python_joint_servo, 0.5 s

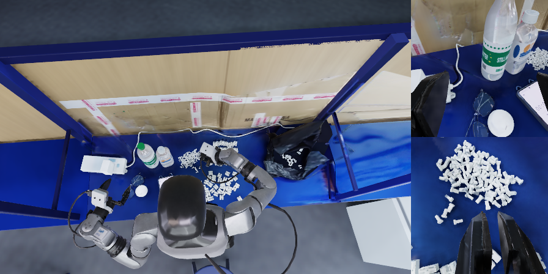R joints -45 -46 46 -3 41 39 26, 293 -49 42, 25 63 -73, 90 -43 -6, 10. L joints 17 20 75 -39 -21 46 -80, 163 281 181, 89 -36 -29, -37 -93 4, 80. Camera -34 -40 1026, 40 -2 -91, -7 -100 0
right.servo_j([-0.786, -0.807, 0.808, -0.050, 0.721, 0.683, 0.461])
right.gripper.move(0.010)
left.servo_j([0.305, 0.347, 1.301, -0.689, -0.370, 0.810, -1.394])
left.gripper.move(0.080)

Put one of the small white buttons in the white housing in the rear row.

right.servo_j([-0.813, -0.735, 0.910, 0.271, 0.515, 0.270, 0.732])
